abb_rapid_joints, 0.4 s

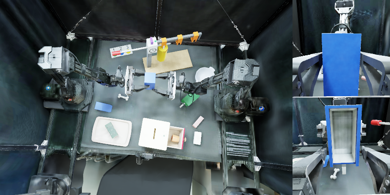R joints -11 18 51 -10 -85 2, 47 0 197, 0 97 25, 100 0 1, 64. L joints 11 7 57 10 -80 -3, 46 35 236, 1 -97 26, -100 -1 0, 54. Camera -275 21 1054, 27 2 -96, 7 -100 0
T_ROB_R: MoveAbsJ [-11.5,17.8,50.7,-9.9,-85.2,2.1], vmax, fine, tool0;
T_ROB_R: g_MoveTo 63.9;
T_ROB_L: MoveAbsJ [10.8,7.2,56.9,9.7,-80.5,-3.5], vmax, fine, tool0;
T_ROB_L: g_MoveTo 53.5;

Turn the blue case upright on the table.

T_ROB_R: MoveAbsJ [-11.5,18.3,47.7,-10.4,-83.3,2.7], vmax, fine, tool0;
T_ROB_R: g_MoveTo 65.0;
T_ROB_L: g_MoveTo 13.3;
